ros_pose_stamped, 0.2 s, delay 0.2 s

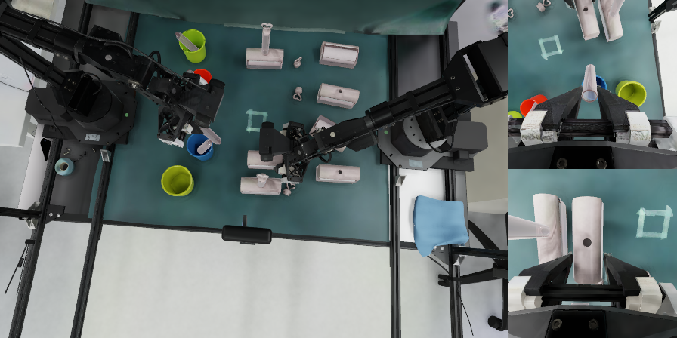R -116 -67 82, -1 41 -91, 100 3 1, 45. L -88 123 228, -10 -36 -93, -97 24 1, 20. Camera -315 -9 901, 20 1 -98, 8 -100 1
right_pose: {position: {x: -0.1160, y: -0.0666, z: 0.0820}, orientation: {x: -0.680, y: -0.703, z: -0.148, w: 0.146}}
right_gripper: {position: 0.0451}
left_pose: {position: {x: -0.0880, y: 0.1235, z: 0.2278}, orientation: {x: 0.604, y: -0.774, z: 0.111, w: 0.153}}
left_gripper: {position: 0.0199}

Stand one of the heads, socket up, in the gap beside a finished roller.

right_pose: {position: {x: -0.1184, y: -0.0510, z: 0.0756}, orientation: {x: -0.678, y: -0.703, z: -0.150, w: 0.154}}
right_gripper: {position: 0.0000}
left_pose: {position: {x: -0.0880, y: 0.1235, z: 0.2278}, orientation: {x: 0.604, y: -0.774, z: 0.110, w: 0.153}}
left_gripper: {position: 0.0000}
